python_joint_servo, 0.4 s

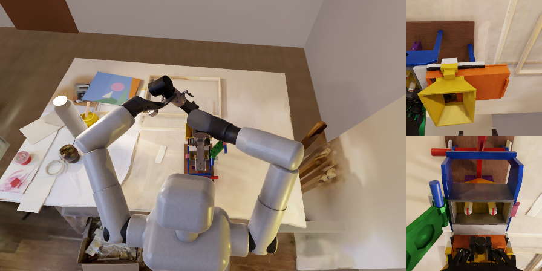R joints 142 10 -125 -93 23 -29 59, 414 -5 196, 27 3 -96, -9 100 0, 16. L joints -124 23 114 -66 108 -38 62, 518 4 277, 14 -56 -82, 99 13 8, 46. Camera -195 -36 1152, 57 1 -82, 6 -100 3
right.servo_j([2.476, 0.171, -2.189, -1.623, 0.403, -0.512, 1.030])
right.gripper.move(0.016)
left.servo_j([-2.164, 0.406, 1.981, -1.148, 1.882, -0.663, 1.079])
left.gripper.move(0.046)

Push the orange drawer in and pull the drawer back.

right.servo_j([2.498, 0.184, -2.182, -1.672, 0.416, -0.487, 1.030])
right.gripper.move(0.004)
left.gripper.move(0.047)
